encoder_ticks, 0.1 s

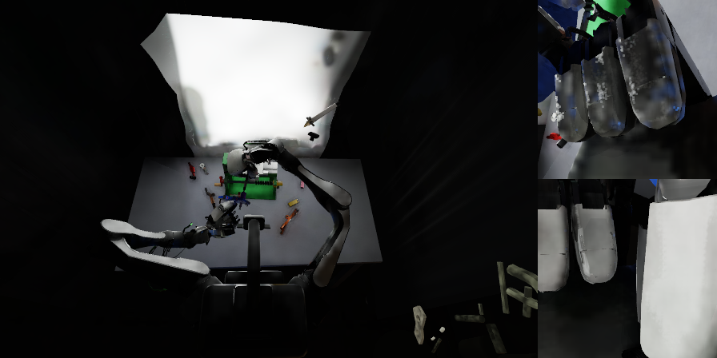R joints 13 -91 84 29 -60 -115, 437 37 284, -37 -12 -92, -22 -95 21, 9, tips 40 91 66, 42 55 71, 26 76 4, 40 74 -8, 53 73 -26. L joints 51 -32 20 -39 -17 -68, 325 96 253, 94 -19 28, 20 -37 -91, 16, tips 37 -94 69, 36 -51 71, 20 -73 12, 33 -72 -2, 47 -71 -16. Camera -172 -18 1301, 51 -3 -86, -1 -100 2
2198,1013,3006,2373,1366,741,9,40,91,66,42,55,71,26,76,4,40,74,-8,53,73,-26,2632,1689,2270,1606,1851,1269,16,37,-94,69,36,-51,71,20,-73,12,33,-72,-2,47,-71,-16

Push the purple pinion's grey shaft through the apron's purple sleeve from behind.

2206,1012,3002,2371,1356,743,0,40,91,66,42,55,71,26,76,4,40,74,-8,53,73,-26,2632,1689,2270,1606,1851,1269,0,37,-94,69,36,-51,71,20,-73,12,33,-72,-2,47,-71,-16
